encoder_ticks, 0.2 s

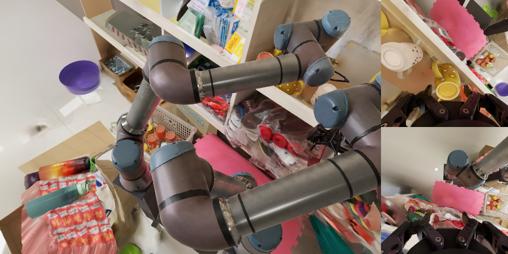R joints 45 -125 105 -70 -90 -45, 253 -344 1077, 0 0 -100, -1 100 0, 88. L joints 36 -63 54 -85 -71 -81, 587 -156 1057, 31 15 -94, -47 88 -1, 88. Camera -248 -144 1723, 49 28 -82, 49 -87 0
2563,628,3245,1255,1022,1539,88,2456,1333,2664,1085,1241,1128,88

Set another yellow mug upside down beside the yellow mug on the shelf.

2563,628,3245,1255,1022,1539,88,2454,1347,2644,1112,1244,1100,87
